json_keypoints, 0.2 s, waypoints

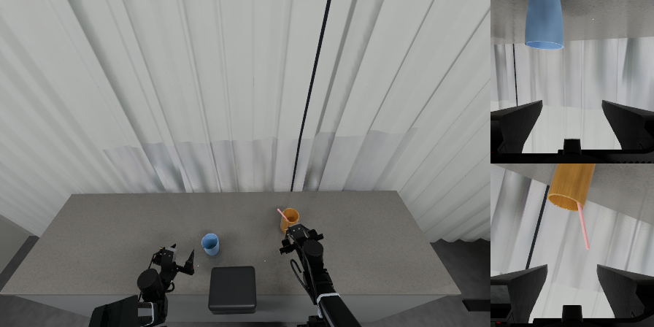R 335 -238 247, 93 5 -35, -16 95 -27, 61. L 304 224 203, 91 -34 -24, 34 94 -3, 84. Camera -48 -29 1043, 70 -3 -71, -6 -100 -3
{"right": {"points": [222.7, -244.4, 289.2, 341.1, -276.4, 257.8, 328.6, -199.8, 235.9]}, "left": {"points": [194.8, 264.3, 231.7, 322.0, 272.6, 202.1, 286.2, 174.6, 204.8]}}

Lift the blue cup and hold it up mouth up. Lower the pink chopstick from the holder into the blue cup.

{"right": {"points": [250.7, -239.6, 287.5, 368.6, -266.5, 250.5, 350.1, -193.6, 224.3]}, "left": {"points": [204.6, 267.7, 208.5, 331.7, 262.2, 177.9, 284.7, 169.0, 177.5]}}
